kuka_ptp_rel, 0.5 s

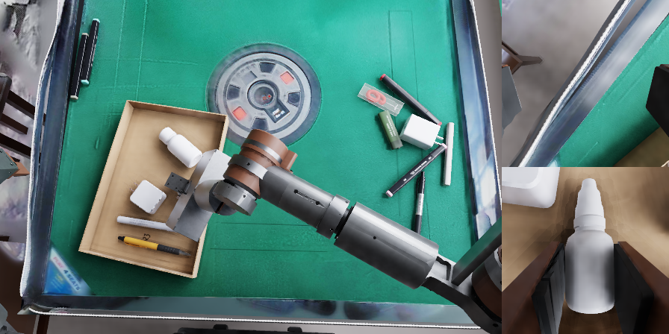R joints -27 103 22 -39 55 59 -5, 463 131 24, 18 39 -90, 91 -42 0, 24. L joints -115 -107 73 -118 24 120 -26, 460 451 92, 26 1 -96, 63 -76 17, 72. Camera 337 -16 758, 24 4 -97, 3 -100 -3

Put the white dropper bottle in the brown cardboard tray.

R: PTP_REL {A1 0.13, A2 0.23, A3 -0.08, A4 0.21, A5 -0.15, A6 0.29, A7 0.22}
R: GRIP(34.4)
